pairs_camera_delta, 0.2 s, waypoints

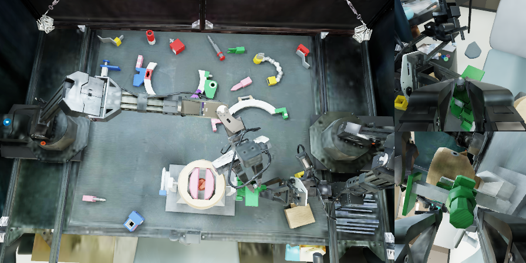R 182 171 871, -100 -5 2, 3 -9 100, 45. L 149 142 784, 41 89 21, -89 44 -11, 12. Camera 1008, 0 -27 -96

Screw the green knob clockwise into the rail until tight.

R: position x=+1 y=-1 z=-1 rotation rx=+29.5 ry=+1.4 rz=-0.2 grip=+1 | L: position x=+0 y=+0 z=+0 rotation rx=+0.0 ry=+0.0 rz=-0.1 grip=-12
